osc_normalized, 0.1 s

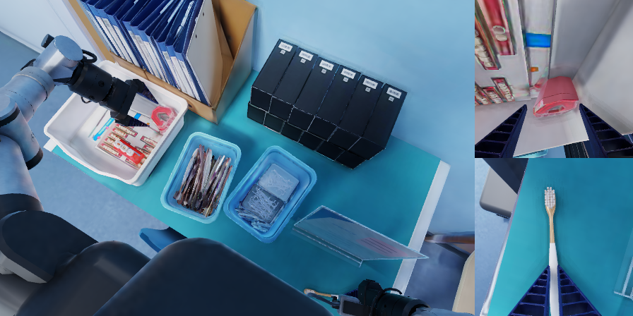R 196 -308 14, -12 34 -93, 94 34 0, 12. L 373 440 64, 24 -50 -83, 97 19 16, 76. Camera 150 0 867, 27 16 -95, 50 -87 0

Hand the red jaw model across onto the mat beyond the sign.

[0.000, 0.000, 0.000, 0.000, 0.000, 0.000, 1.00, 0.000, -0.007, -0.015, 0.000, 0.000, 0.000, -0.47]
